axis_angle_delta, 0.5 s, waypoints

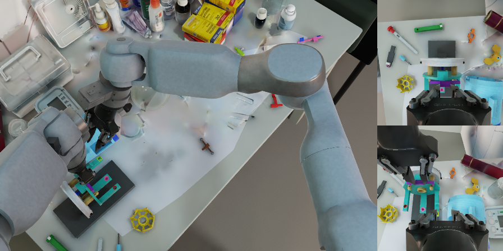R 560 5 178, -4 48 -87, 100 10 1, 30. L 495 65 187, 0 3 -100, 99 13 1, 21. Camera 126 24 1280, 28 -21 -94, -59 -81 0

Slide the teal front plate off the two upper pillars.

right position: -2.0 2.4 -3.0; rotation: 0.54 0.14 0.83 1.9; gripper: 3.1
left position: -0.6 1.3 5.0; rotation: -0.99 -0.09 -0.10 6.1; gripper: 0.0
